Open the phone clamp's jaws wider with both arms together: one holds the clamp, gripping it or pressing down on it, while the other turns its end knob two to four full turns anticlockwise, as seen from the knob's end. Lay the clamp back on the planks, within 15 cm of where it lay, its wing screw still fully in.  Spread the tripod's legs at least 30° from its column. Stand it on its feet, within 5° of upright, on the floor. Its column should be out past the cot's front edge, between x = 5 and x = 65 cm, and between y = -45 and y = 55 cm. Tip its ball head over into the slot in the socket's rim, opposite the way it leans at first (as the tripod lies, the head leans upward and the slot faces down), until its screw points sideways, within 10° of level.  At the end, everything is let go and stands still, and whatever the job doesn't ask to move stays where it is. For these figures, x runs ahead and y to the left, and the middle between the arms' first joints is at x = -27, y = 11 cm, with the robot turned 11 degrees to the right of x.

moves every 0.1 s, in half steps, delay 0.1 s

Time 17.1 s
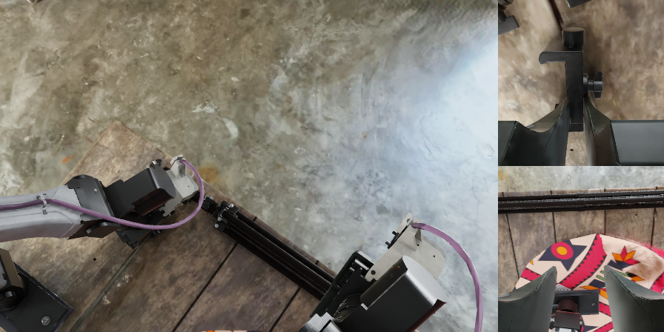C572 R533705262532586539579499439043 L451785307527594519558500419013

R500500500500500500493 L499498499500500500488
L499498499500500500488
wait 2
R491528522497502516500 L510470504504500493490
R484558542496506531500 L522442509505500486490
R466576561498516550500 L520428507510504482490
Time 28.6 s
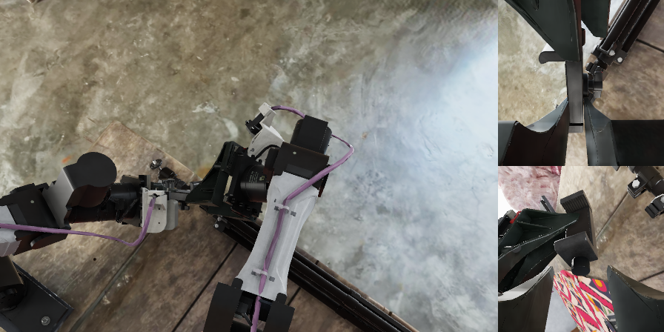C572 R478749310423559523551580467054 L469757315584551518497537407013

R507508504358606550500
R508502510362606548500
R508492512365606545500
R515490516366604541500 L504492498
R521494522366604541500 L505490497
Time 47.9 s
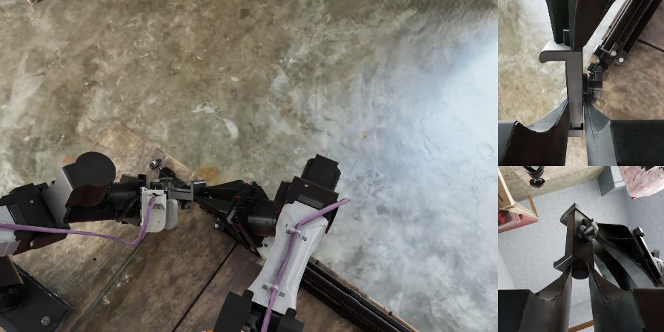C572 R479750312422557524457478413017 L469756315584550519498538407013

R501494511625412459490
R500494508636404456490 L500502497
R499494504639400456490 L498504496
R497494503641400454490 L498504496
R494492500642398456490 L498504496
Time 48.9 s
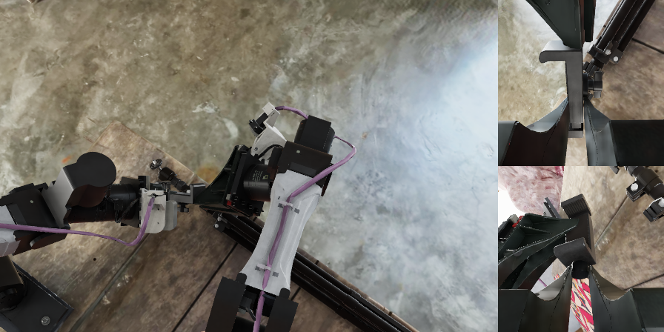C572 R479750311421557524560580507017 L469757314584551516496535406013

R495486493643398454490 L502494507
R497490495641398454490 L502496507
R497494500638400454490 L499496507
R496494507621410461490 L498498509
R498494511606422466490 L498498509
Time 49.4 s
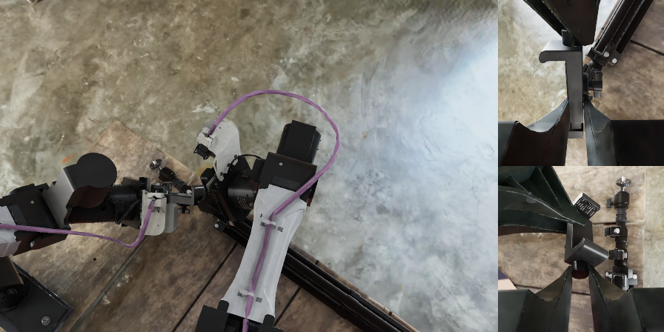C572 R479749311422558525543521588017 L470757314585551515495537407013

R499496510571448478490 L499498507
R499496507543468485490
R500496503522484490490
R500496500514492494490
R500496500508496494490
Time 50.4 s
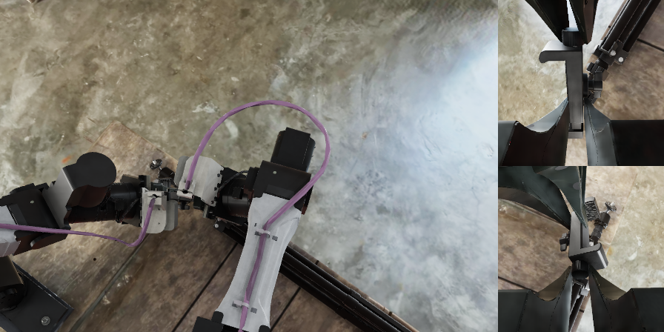C572 R479749312422557524522489597017 L469757315585550518497538408013

hold
hold
R520490507501506499540 L489496506500496497490
R543482515505510497540 L481492515501492496490
R555472504505510497540 L490472508504498493490
R565462497508508497522 L507456490505508491490
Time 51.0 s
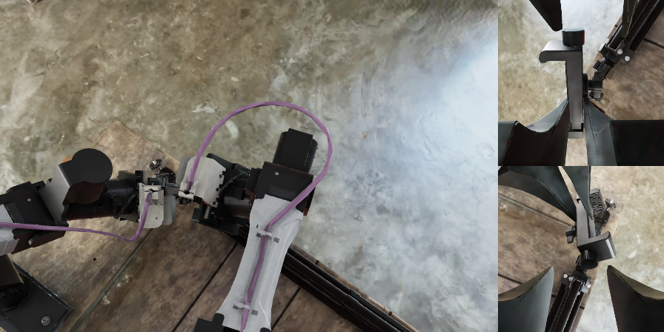C572 R482748311423558526525490596059 L468755318585548522501539408013

R567470479502506489517 L500474482492500503490
R571478469499506480507 L493484481479488514490
R585504456485510465500 L482498484471472523490
R601526448475516456500 L477510487467458527490
R606548439466520451500 L472526489466450532490
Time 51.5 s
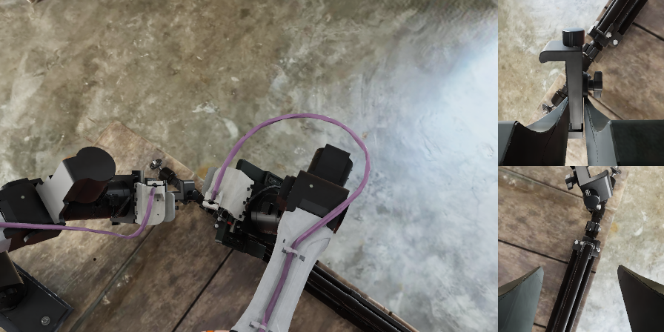C572 R495746302432569526529493595076 L462757313573565520504525403013

R607564429458522448500 L470536489465444533490
R601578424452524449500 L470544489466442534490
R601584427453524447500 L472548489468440536490
R599582435456524444500 L470552486468438536490
R597574442457524440500 L469554483469436534490
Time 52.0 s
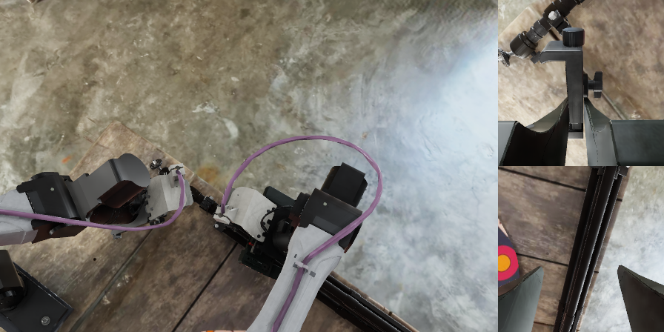C572 R512759290461591512539504592076 L453770309542589519532506405013

R588560456461526441500 L468552476475442528490
R580552465466526442500 L466550469478450521490
R568542469470528449500 L480544477488466511490
R561536468472530456500 L488546484495478506490
R547530478480524468500 L494546489497488503490
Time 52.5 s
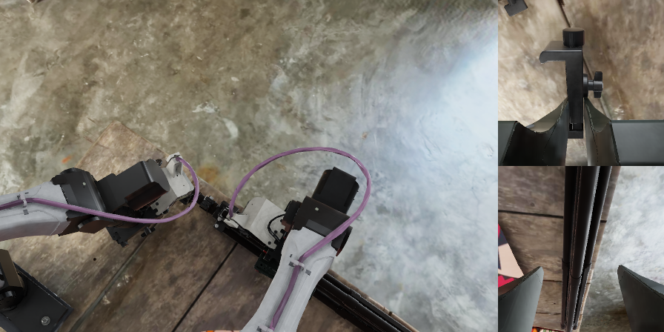C572 R526766284495600500552502585076 L449780306525595516556499417013

R535528491488518478500 L497540492501494501490
R519526493489510488500 L498532493
R511526494491508495500 L498528493501498501490
R505526494490506499500 L497520495
R503526497492504500500 L497516495501500501490
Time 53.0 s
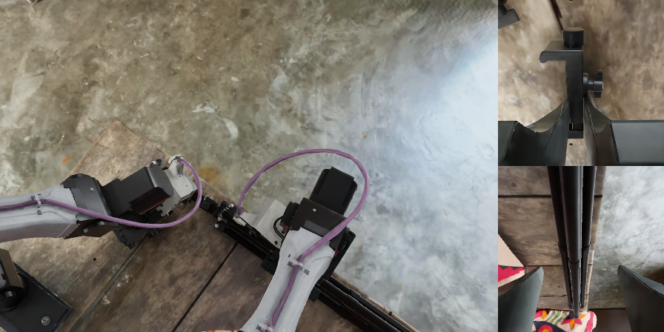C572 R530766283504600498557499582076 L451784306528594518558498419013

R504526498492504500500 L494512492
R504526498492504500500 L491512492
R503520500494504500500 L488512489
R503508503 L490512491
L490512491
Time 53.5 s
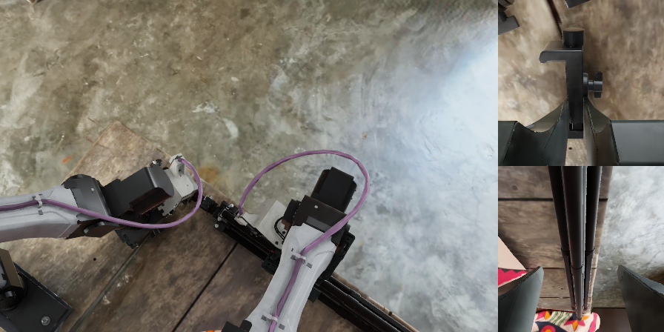C572 R530770283504600495559502581076 L451784307529594519558498419013

L490512491
L491510492
L494506497
L496504499
L496504499
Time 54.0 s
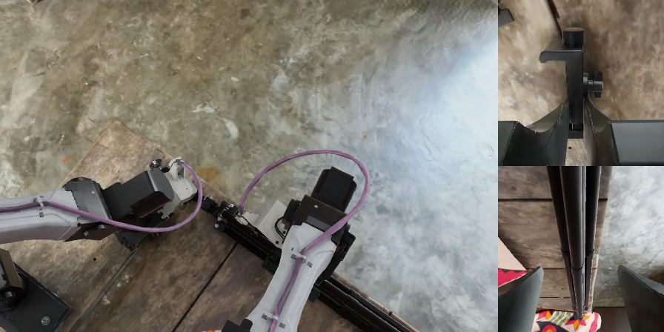C572 R530770283504600495559502581076 L451785306528594519558499419013

L496504499
L496504499
L496504499
L496504499
L496504499
L496502499
L496504499
L496504499
L496502499
L497502497
L497502497
R491520484495498503500 L497502497499500501518
R481542467490498505500 L497502497499500501518
R478558462488498505500 L499502499499500501514
R478566459486500506500 L507492504
R487562472490500505500 L509490505
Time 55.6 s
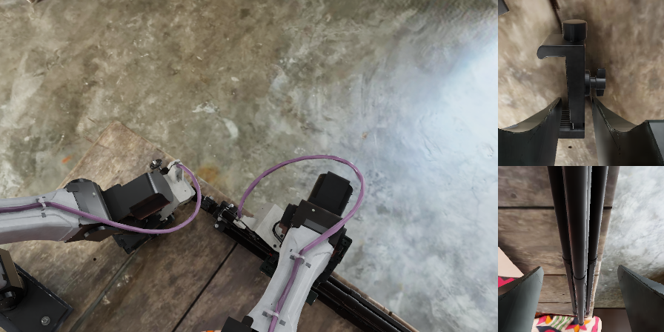C572 R529776282504600494559503581076 L449787305525595518558500419030

R489560477492500503500 L510490504
R490556478495500503500 L526464513505500488500
R492552479495500503500 L544436520509500481500
R492542482495500503500 L549414523512500478500
R492538482496500502500 L547404523512500478500
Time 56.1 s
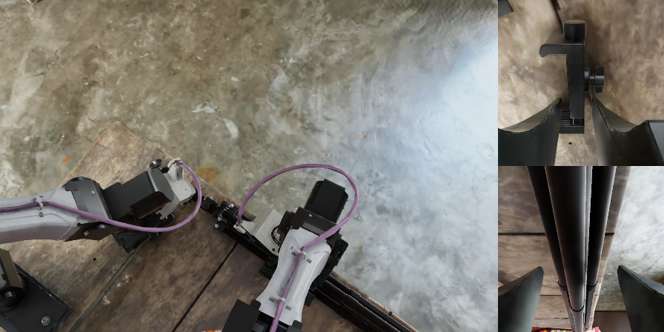C572 R530785283504600496559501581076 L451782306528594519558499419030

R493530481 L520420510505500488500
R492528479495500503500 L503436500501500499500
R492522479495500503500 L493456496499500501500
R492520479495500503500 L494468497499500501500
R490516478493500502500 L503474500
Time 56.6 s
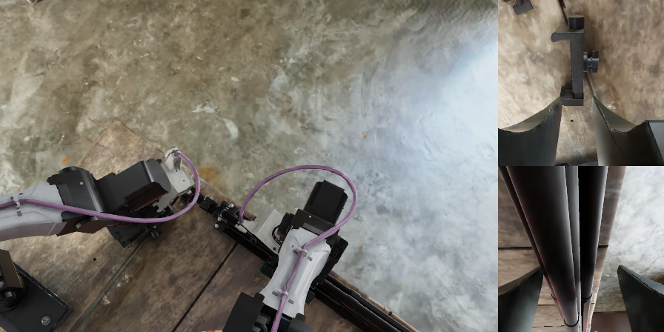C572 R531787284506600498559499581076 L449773305524595517559500419030

R490516475493500502500 L512476505503500494500
R490516475492500503500 L517476508505500491500
R489514474492500503500 L517478508505500491500
R489514477493500505500 L517478508505500491500
R492510479495500503500 L516478506505500491500
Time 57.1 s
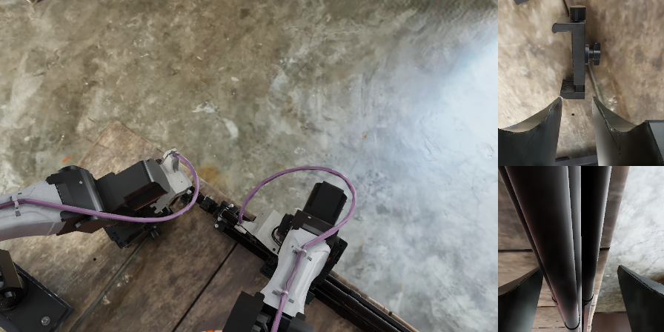C572 R530788283505600496559500581076 L448772305524596517559500419030

R495506488 L513482506504500493500
R497504489 L507490504
R497504489 L504496501
R495504490
R495504490
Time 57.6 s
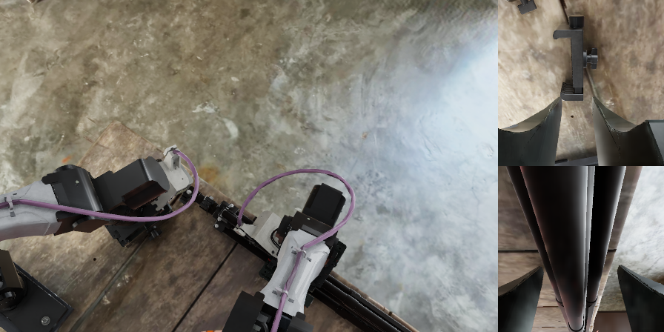C572 R530789283505600496558500581076 L450770305526595519559500419030

R495504490
R495504490
R495504493
R495504493
R495504493
R495504493
R495504493
R495504493
R495504493
R495504493
R495504493
R495504493
R495502493500502503460 L500500500500500500528
R495500493500502503460 L500500500500500500528
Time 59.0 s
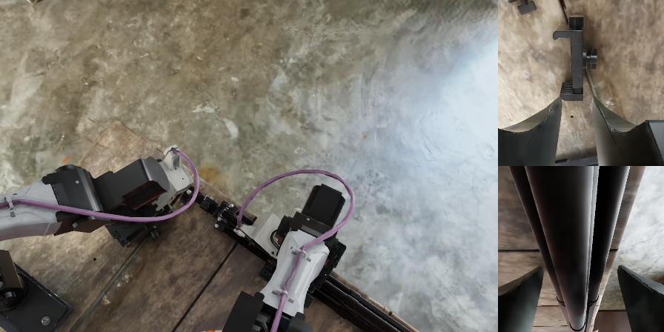C572 R530788283507600496558499582061 L450770305527595519559500419042

R493500493499502504460 L500500500500500500516
R494500497499502504460
R505488512499502504460 L495494506503500497500
R513474528499502504460 L491488510503500494500
R528460552 L487480515507500490500
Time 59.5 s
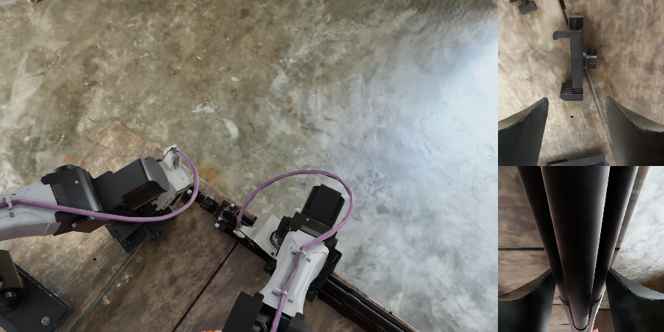C572 R530788281505600492558504581049 L450769306529594520559499419058

R541444577508500500490 L480478519508500491500
R546440587515498495490 L478486515508502494500
R549430595518498495490 L477488517508502494500
R549428595515496495490 L477488520508502494500
R551430599515494495490 L477486522510502492500
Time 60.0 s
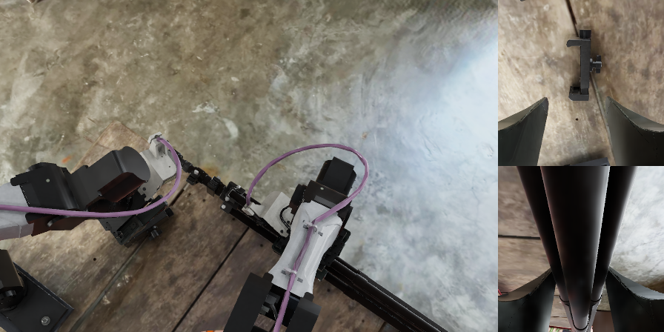C572 R534783292501599489558508581049 L450761310538588527561499420058

R550436606520494496490 L487482526511502491500
R544438610524494500490 L496478529512504489500
R538442610526496504490 L504474531514504488500
R530452607529498510490 L520464534516504485500
R521462608535502512490 L535454539517502481500
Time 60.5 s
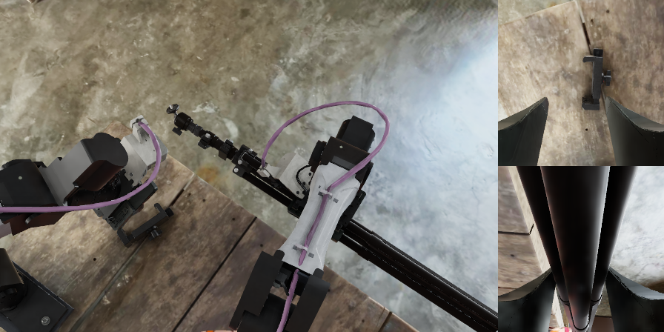C572 R539779307498600493556507583049 L451754316546581536562500421058

R515468603535504515490 L543448544519502479500
R506476595535506518490 L548448546517500481500
R500480589538508521490 L552456544518500483500
R496480582538510521490 L553464542516500488500
R494482581541512523490 L555472541515500489500
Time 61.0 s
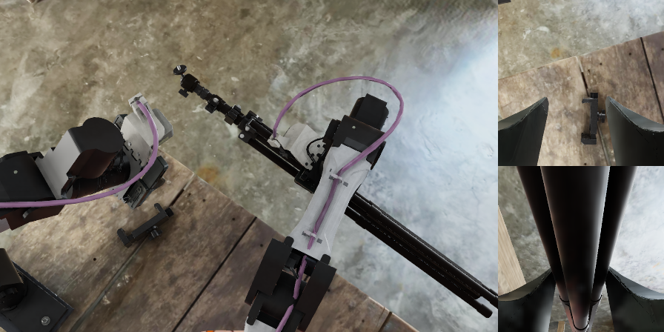C572 R540783322486599505556503583049 L462742324560566546562499421058

R493482583542514525490 L559472539515500489500
R493478577541514523490 L557476532514500491500
R490478574541516526490 L560478532512500492500
R487480574543516527490 L564478536514498491500
R483482560537514528490 L560482532511498491500
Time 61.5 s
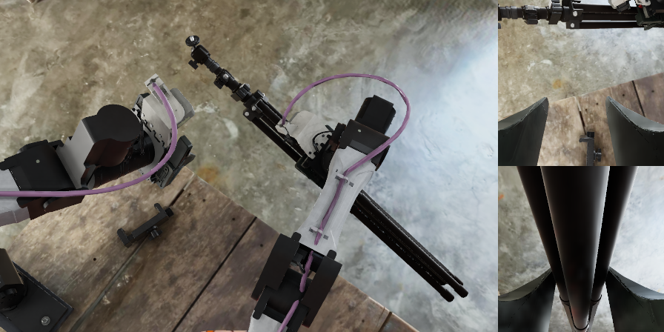C572 R538791335474593527563495578049 L476732333567551554563500422058

R477488549533512532490 L558486531511498491500
R477488555536514535490 L564486533511498491500
R483480555536512532490 L558492528510498492500
R480480552536512535490 L561494528510498492500
R480482555537512536490 L567494530511498491500
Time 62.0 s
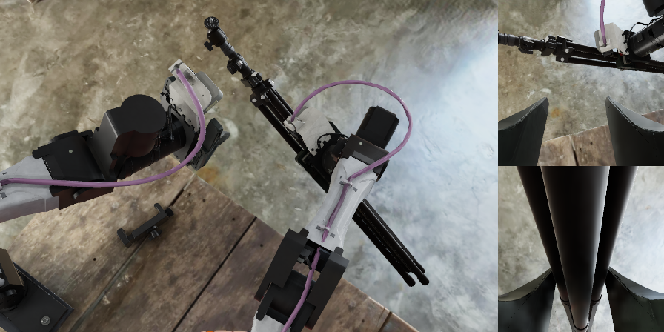C572 R535799341464583542570494571049 L489726339571539558563500422058

R481474551534510534490 L557496527508498494500
R480472549535510536490 L557502527510498495500
R483472555540512539490 L564498531511498494500
R486464549536508535490 L555502525510498495500
R485464543535506539490 L557508527510498495500
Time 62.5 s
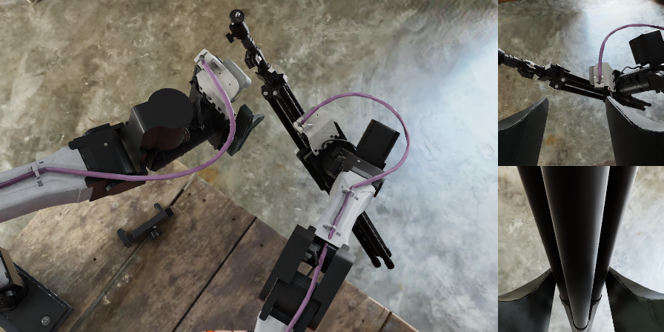C572 R534805348459570558576491564049 L501721344574528561564499423058

R488464549538508542490 L565504529511498494500
R491454546534504534490 L551510524510498498500
R489452539532504539490 L552516523510498498500
R493450547538504542490 L561512528512498495500
R495446541534500534490 L549514523510500498500
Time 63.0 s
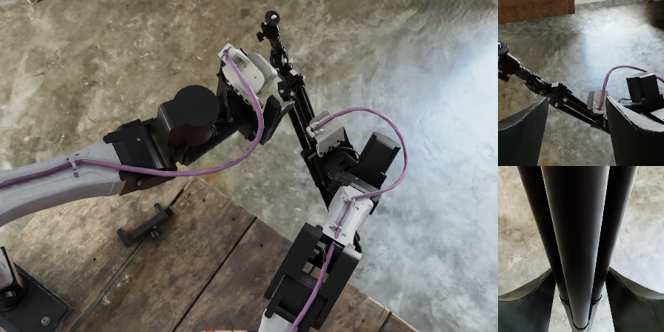C572 R534809356456549575583491555049 L515717349575515564565497424058

R493446532528498538490 L545524522509500502500
R497444533529500537490 L547520523510498501500
R502440537530498532490 L549516523510498498500
R502440528524496533490 L543524518510500501500
R503438527523496529490 L536528516509500502500
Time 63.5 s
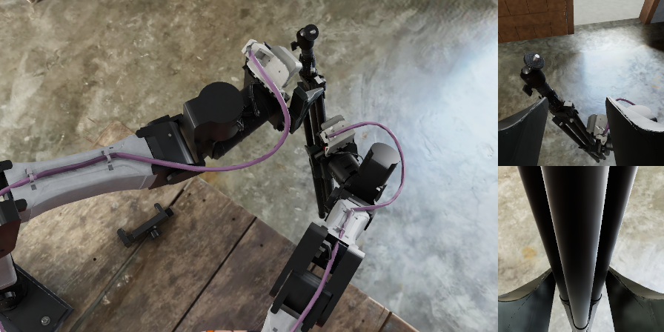C572 R534811360454531583587498549049 L524716352575507565566497425058

R510432531524496521490 L531526517507500504500
R514422532523494516490 L526528513507500504500
R517414534523494510490 L520526510504500504500
R523408537526494507490 L520528510504500504500
R526406540527494506490 L523528510504500504500
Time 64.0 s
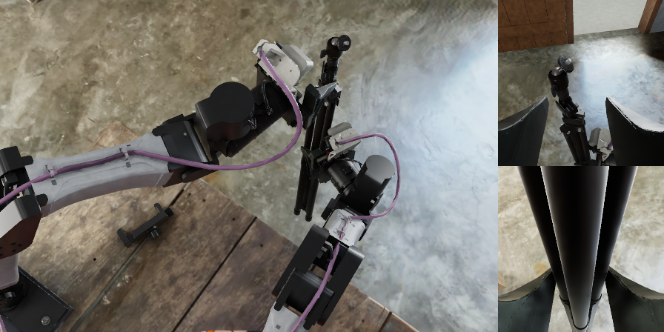C572 R533814361454521586589507546049 L528715354575502566566497425058

R526408540529494504490 L525530511506500505500
R523414534524494503490 L522532509505500507500
R520416529521494500490 L516532506505500507500
R518416527518494498490 L510530507502500507500
R521414527519492493490 L509530505502500507500
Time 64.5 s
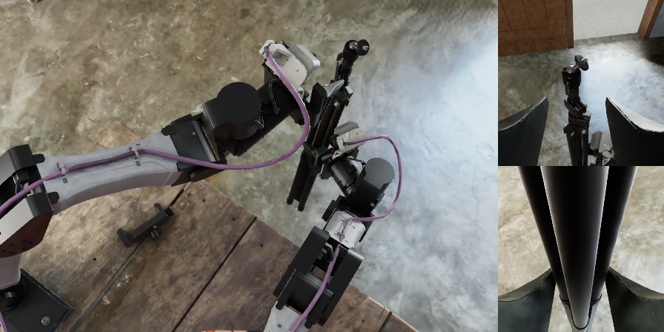C572 R534813362454515587589511545049 L530715355575500566566497425058

R523412529521492492490 L509530505502500507500
R523412529522492490490 L509532505503500508500
R521424524519496490490 L506528505502500507500
R514442518514498494490 L503516503
R508460512508498497490
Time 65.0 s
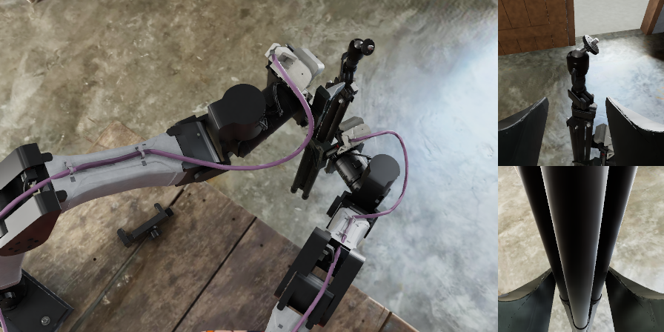C572 R536807365452510587588506548049 L531719355575502566566500425058

R505466512505498497490
R506470511505500497490
R505478507
R503482505
R504484504
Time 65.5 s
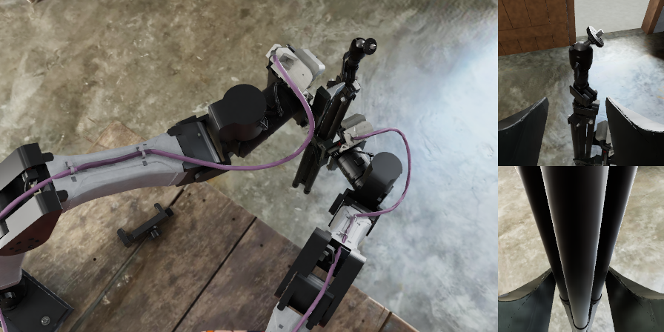C572 R536804365451509587587505549049 L531719355575501566566501425058

R503484505
R503484505
R504484504
R503490503
hold
R499508499
R499512499
